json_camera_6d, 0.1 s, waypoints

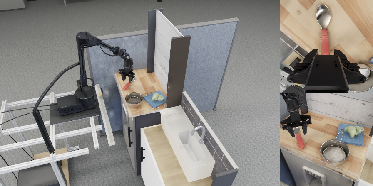R -73 -80 1369, 1 76 65, 88 30 -36, 36. Camera 878, -1 -76 -65
{"arm": {"position": [-0.073, -0.080, 1.369], "rotation": [0.466, -0.578, 0.670, 0.885, 0.299, -0.358], "gripper": 0.036}}

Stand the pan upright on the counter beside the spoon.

{"arm": {"position": [-0.063, -0.062, 1.332], "rotation": [0.596, -0.529, 0.604, 0.803, 0.379, -0.461], "gripper": 0.036}}
